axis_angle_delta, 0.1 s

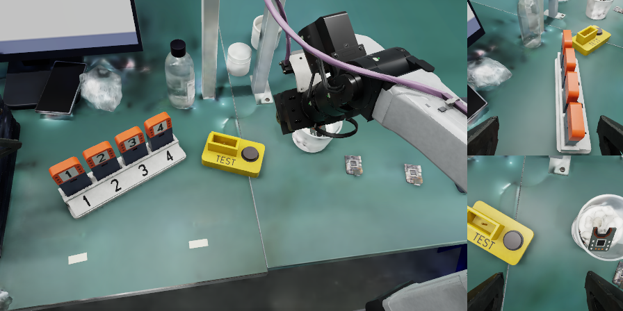R 368 -221 198, 47 4 -88, 14 -99 3, 60. L 368 270 225, 42 -77 -49, -88 -48 -1, 72. Camera -1 -1 707, 49 -15 -86, -16 -98 8

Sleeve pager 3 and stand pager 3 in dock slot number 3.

right position: 0.6 -7.3 3.3; rotation: 0.20 0.31 -0.93 9.3; gripper: 5.8
left rotation: -0.83 -0.42 -0.37 0.1; gripper: 7.2
